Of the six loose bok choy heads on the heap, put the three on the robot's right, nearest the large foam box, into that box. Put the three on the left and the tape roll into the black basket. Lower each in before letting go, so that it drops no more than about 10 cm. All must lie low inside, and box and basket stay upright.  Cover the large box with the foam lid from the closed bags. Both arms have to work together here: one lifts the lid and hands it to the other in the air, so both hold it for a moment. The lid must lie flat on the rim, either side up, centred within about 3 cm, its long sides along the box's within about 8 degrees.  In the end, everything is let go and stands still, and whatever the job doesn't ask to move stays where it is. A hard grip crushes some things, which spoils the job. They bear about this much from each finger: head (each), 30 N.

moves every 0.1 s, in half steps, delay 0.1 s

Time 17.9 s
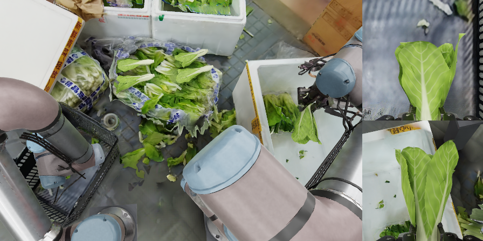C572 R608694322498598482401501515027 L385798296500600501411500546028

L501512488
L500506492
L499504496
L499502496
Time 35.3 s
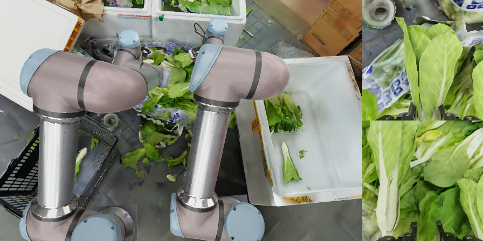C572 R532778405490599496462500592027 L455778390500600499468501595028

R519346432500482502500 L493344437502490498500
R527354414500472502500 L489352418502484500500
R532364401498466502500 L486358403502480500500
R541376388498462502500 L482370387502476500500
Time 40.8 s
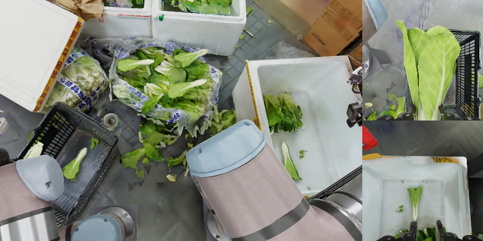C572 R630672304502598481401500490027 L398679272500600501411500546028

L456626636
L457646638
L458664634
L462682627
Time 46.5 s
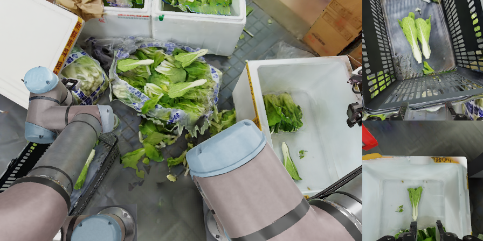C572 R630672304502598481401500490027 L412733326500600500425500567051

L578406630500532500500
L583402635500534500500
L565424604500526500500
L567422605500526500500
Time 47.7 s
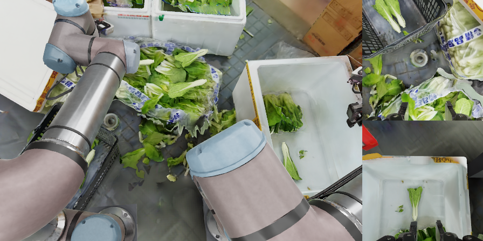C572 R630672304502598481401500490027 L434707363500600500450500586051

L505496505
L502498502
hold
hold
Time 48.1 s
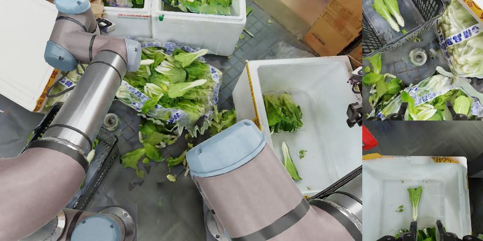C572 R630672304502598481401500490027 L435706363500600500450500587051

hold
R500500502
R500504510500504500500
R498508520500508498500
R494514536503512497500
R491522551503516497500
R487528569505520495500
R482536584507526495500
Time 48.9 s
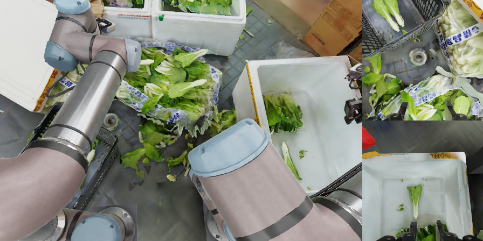C572 R629674309502598482400501495027 L435706363500600500450500587051

R476542599508530493500
R467548612508534493500
R459556622508538493500
R449562632510542494500
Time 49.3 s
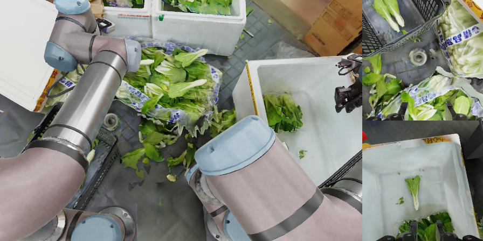C572 R626679321502599484400504508027 L434706363500600500450500587051

R439568640510544494500
R427572648510548494500
R414578651511550496500
R401582654511552496500
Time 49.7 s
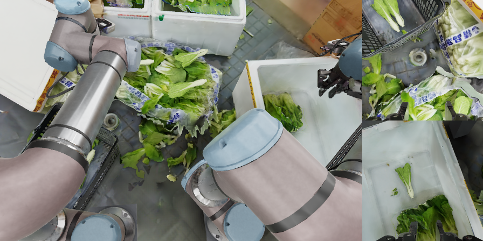C572 R619687337502599488404505527027 L434706363500600500450500587051

R389586654511552498500
R377590651508554500500
R366592647508554500500
R354594642508556502500
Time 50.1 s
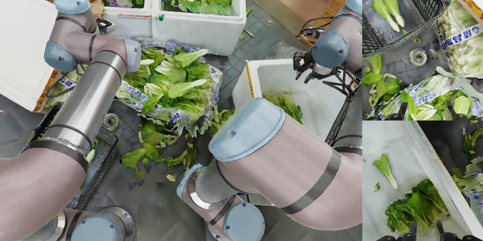C572 R605697356501600492412505547027 L434706363500600500450500587051

R346596634506556501500
R337596626505556503500
R331598617503554505500
R327596606503552505500
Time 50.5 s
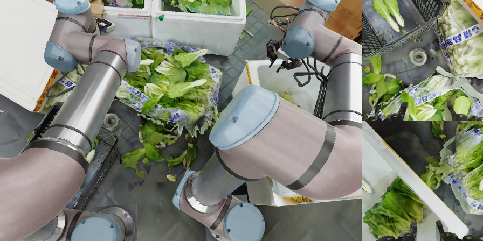C572 R587709372498600494425503566027 L434706363500600500450500587051

R326594593503550505500
R327592581501548504500
R329588571501546506500
R335584560499544506500
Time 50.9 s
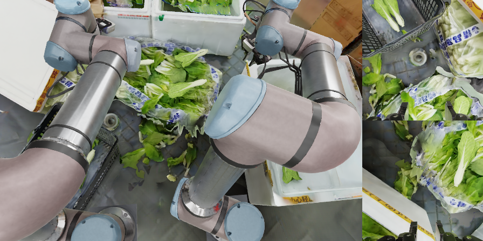C572 R566720383495600496441501580027 L435706363500600500450500587051

R344578550499542506500
R354572540499538506500
R368566531499534504500
R384558524499528504500
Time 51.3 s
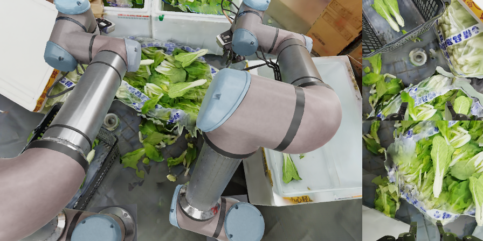C572 R548729389492600496455500589027 L435706363500600500450500587051

R402548517497524503500
R421538513497518503500
R443528508498514502500
R464518506500508502500
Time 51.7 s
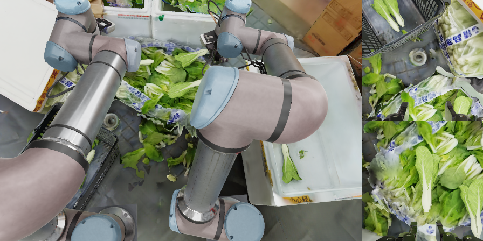C572 R537735391490599496464500593027 L435706363500600500450500587051

R479510504
R489506502
R496504501
hold
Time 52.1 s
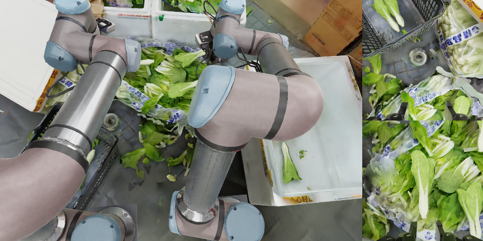C572 R534736391490599497465500594027 L435706363500600500450500587051

hold
hold
hold
R500532502
R501600504
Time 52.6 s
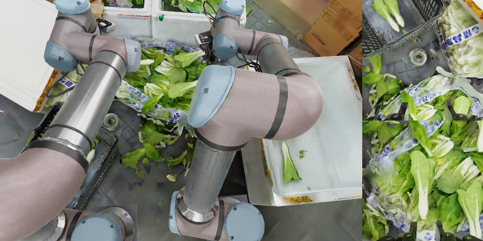C572 R534737391490599497466500594027 L435706363500600500450500587051

R502666502
R500682498
R501646496
R499598496
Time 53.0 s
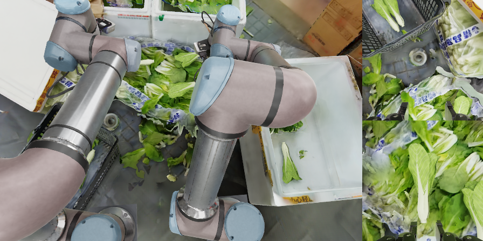C572 R534754391490599496466500594027 L435706363500600500450500587051

R501554496
R500526498
R500512500
R500504500
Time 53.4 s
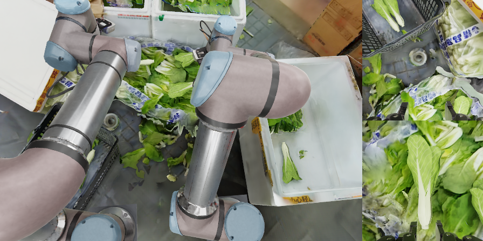C572 R534761391490599496466500594027 L435706363500600500450500587051

hold
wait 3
L504504511
L516518540500506500500
L533542585500512500500
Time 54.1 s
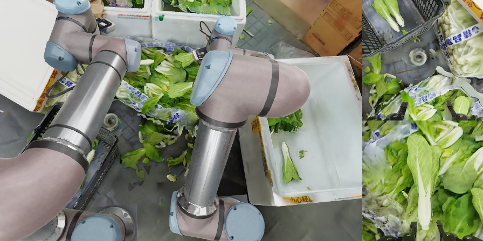C572 R534761391490599496466500594027 L435706364500600500450500587051

L553574632500520500500
L575610674500528500500
L593648703498534500500
L577626662498528500500
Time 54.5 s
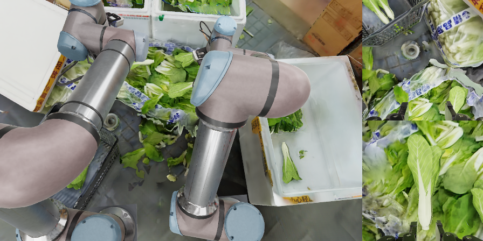C572 R534761391490599496465500594027 L441715380500600500458500591051

L586654666500530500500
L592676661500530500500
L575644625500524500500
L579662624500526500500
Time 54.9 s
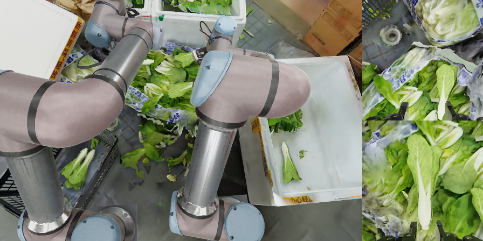C572 R534761391490599496465500594027 L452734400500600500469500595051

L578666611500526500500
L573664598500524500500
L561638577500520500500
L542598552500514500500
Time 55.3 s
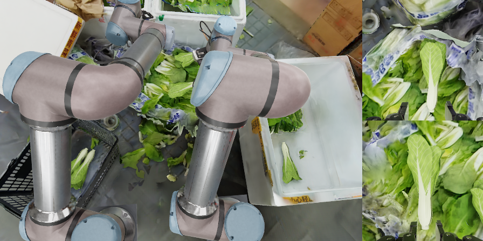C572 R534761391490599496465500594027 L460752413500600500479500598051

L524562530500508500500
L513534515
L507518508
L503510503
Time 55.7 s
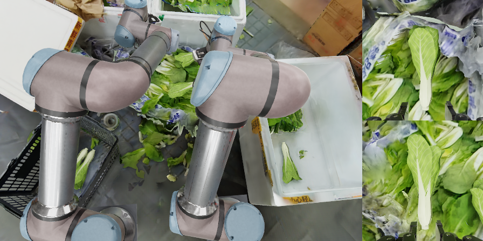C572 R534761391490599497465500594027 L463759417500600500482500598051

L502506500
hold
hold
hold
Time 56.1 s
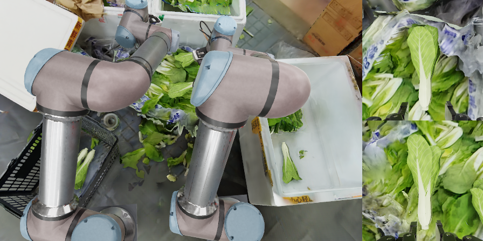C572 R534761391490599497465500594027 L464760417500600500483500598051

hold
hold
R493510496500500500523 L492506498
R485518495500500500523 L484516497
R477526491500500500523 L477524495
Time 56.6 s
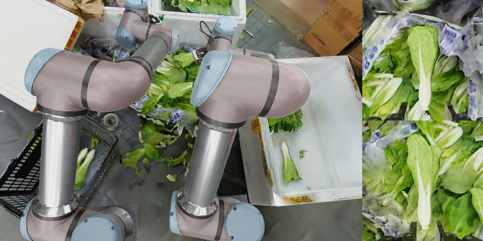C572 R534761391490599497465500594027 L464760417500600500483500598051

R472532488498500500523 L469534493
R468534485498500500507 L467536493
R468536485 L467538493
R474530488 L473532494
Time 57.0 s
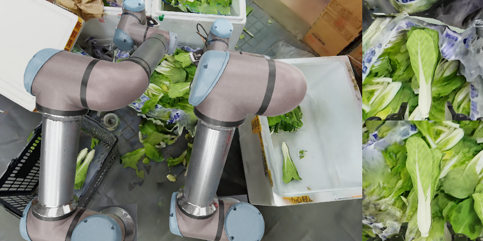C572 R531765390490599496465500594050 L460764416500600500483500598051

R476532489 L475534494
R478534489 L477536493500502500500
R478538489500498500500 L479540493
R478542489 L479544493
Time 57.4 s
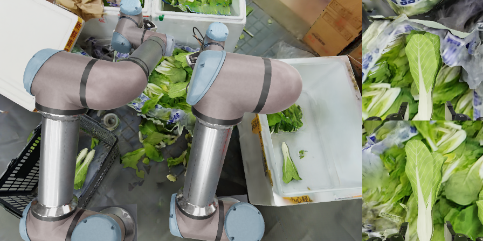C572 R528769389490599496465500594050 L457768416500600500483500599051

R478544489 L479546493
R478546489 L479546495
R483536492 L482538496
R485538493 L486540497
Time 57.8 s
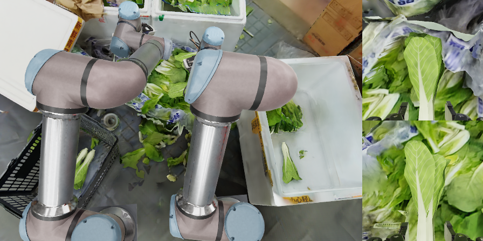C572 R525774388490599496464500593050 L455773415500600500484500599051

R489540494 L490540498
R491544494 L493544496
R491548494 L495548497
R491550494500498500500 L494550499
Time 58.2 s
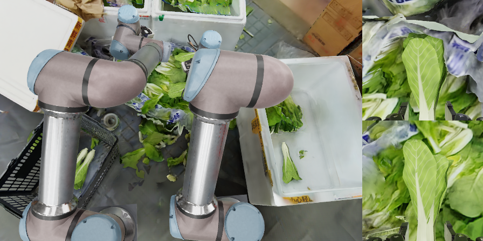C572 R524778387490599496464500593050 L454778415500600500484500599051

R491550496 L494550499498502500500
R493540496 L496540499
R495540497 L496538501
R497538497 L498538500
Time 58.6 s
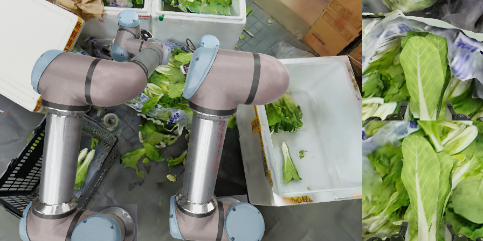C572 R523784387490599496464500593050 L454784415500600500484500599051

R497530497500500500477 L498530502500500500477
R498522500500500500477 L498522500500500500477
R498514500500500500477 L498512502500500500477
R500508500 L498506502
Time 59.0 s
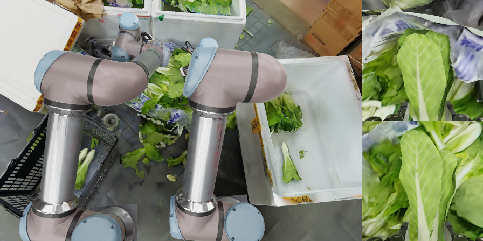C572 R523787387490599496464500593034 L454787415500600500485500599044

R500504500500500500493 L498504502500500500484
hold
hold
hold
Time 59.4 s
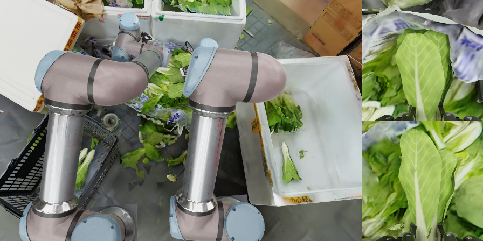C572 R523787387490599496464500593027 L453788415500600499484501599028

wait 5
R503462497 L500458492
R506426493 L500418484
R513392480 L498384461
R519370471 L500362445
R528364455500490500500 L497360421502492500500
R535362444498480500500 L496364405502486500500
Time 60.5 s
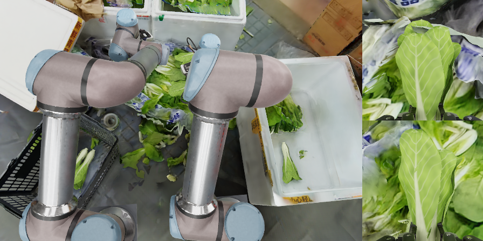C572 R524775384490599496463500593027 L453775410500600499484501599028

R544368432498472502500 L492374388502480500500
R550374423498464502500 L490382377502474500500
R558382414498462502500 L487390370502472500500
R565390408498460502500 L485396364502470498500
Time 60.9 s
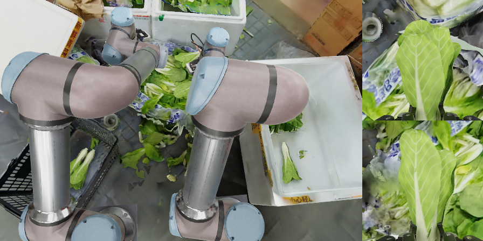C572 R529759376490599494452501588027 L452760396500600499476500597028

R572396403498460502500 L482400359500470498500
R577402400498458502500 L479402354500470498500
R583404400498458502500 L477404352500470498500
R588404398498458502500 L476404349500470500500
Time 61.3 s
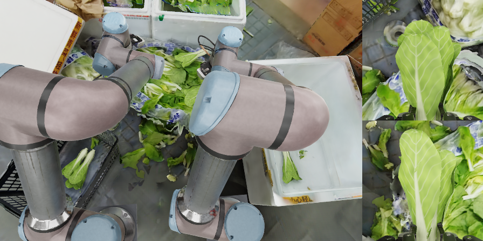C572 R538747365491599492438501579027 L449748379500600499464501593028

R594404398498458502500 L474402347502470500500
R572426422498468502500 L481426383500478500500
R574426422498468502500 L477426382502478500500
R580424423498468502500 L473424379500478500500
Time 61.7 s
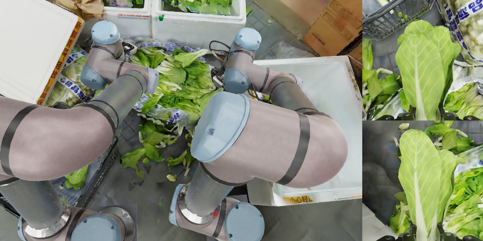C572 R548736354492599489426501568027 L446738363500600499454500589028

R590416417498466502500 L470416366500474500500
R601410412498462502500 L464408355500472500500
R608406409498460502500 L459404350500472500500
R583426428498470502500 L468426383502478500500
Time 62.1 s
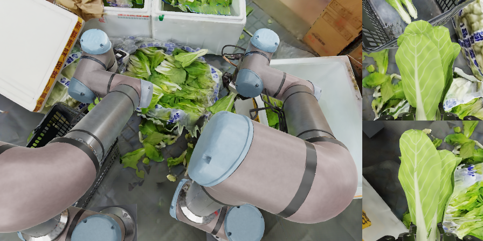C572 R559726345493599487417501556027 L442728347500600499445500583028

R587426429498468502500 L466424382502478498500
R591422430498468502500 L463424379502476498500
R603416424498464502500 L455414367500474498500
R614408420498462502500 L451408358500472500500
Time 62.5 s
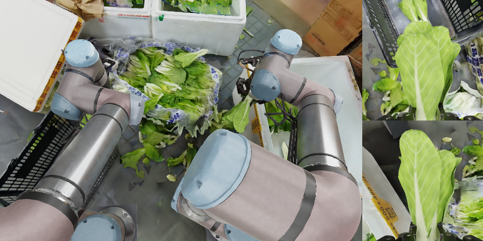C572 R570717336494599485411501545027 L438718332500600500437500577028

R620402420498460502500 L447404351500470500500
R593424439498470500500 L458426384500478500500
R595422439498470500500 L454426383500478500500
R599420440498468502500 L450424383500476500500
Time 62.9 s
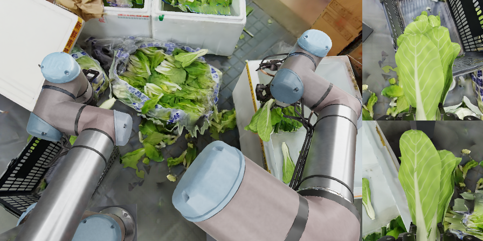C572 R583707328496599484405501531027 L432708316500600500429500570028

R612412437498464502500 L442416371500474500500
R623404433498462502500 L434408363500472500500
R597424448500470502500 L448428390500478500500
R600422446500470502500 L444426390500478500500
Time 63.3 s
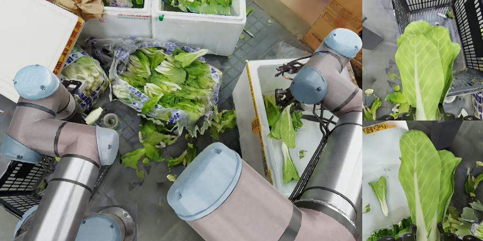C572 R596697320498598482401501517027 L425698301500600499422500562028

R604420447500468502500 L438422388502476500500
R617412444498464502500 L430412378502474500500
R628406440498462502500 L420406370502472500500
R601424452498470500500 L436426398502478498500
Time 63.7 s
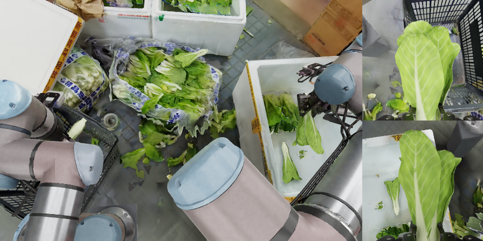C572 R609687314499598482400500503027 L417689288500600499416500554028

R604422453498470500500 L432424397502478498500
R573444465498478500500 L453444426500484498500
R552462477500484500500 L468460450500490500500
R530478486500490500500 L482476469
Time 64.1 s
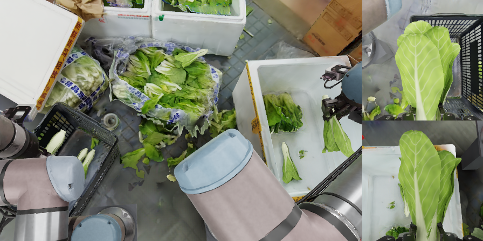C572 R620679309502598481400500492027 L409681277500600500412500547028

R516488493 L493486486
R507494495 L497492493
R505496497 L498496498
hold
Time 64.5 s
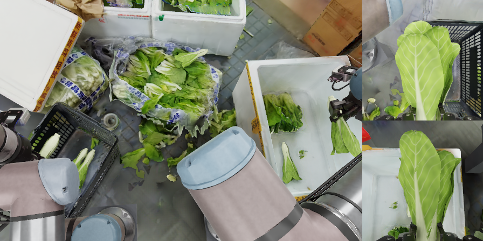C572 R622678309502598481401500490027 L408679275500600499411500546028

hold
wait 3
L501504506
L497510516
L493522533
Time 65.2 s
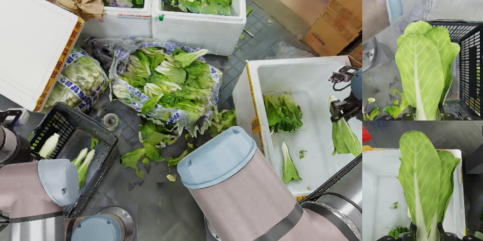C572 R622678308502598481401500490027 L408679275500600500411500546028

L488538553
L482556572
L474576591
L469596604
